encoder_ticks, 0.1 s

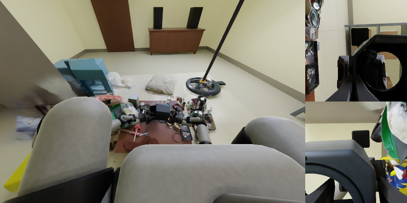R joints 16 3 12 -99 53 81 -45, 452 -26 201, 36 93 10, 1 11 -99, 44. L joints -13 47 -44 -90 101 31 -35, 451 36 193, 35 -93 -9, -5 -11 99, 3. Torso joints 186. Base. Camera 65 62 737, 70 0 -72, 0 -100 0
2229,2084,2188,926,2651,2968,1531,44,1900,2578,1549,1024,3195,2402,1645,3,186,0,0,2048

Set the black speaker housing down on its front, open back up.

2229,2086,2193,925,2653,2971,1523,45,1900,2578,1549,1024,3195,2403,1645,0,186,0,0,2048
